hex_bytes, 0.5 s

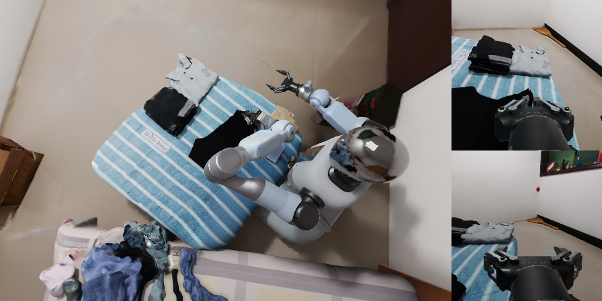R 267 1253 692, -79 25 56, 57 0 82, 103. L 98 1184 453, -53 66 54, 58 -18 79, 10. Camera 1414, 1 98 21, 100 -1 0

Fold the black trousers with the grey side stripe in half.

8008008008008008000006299379847E77CC7C6FFF
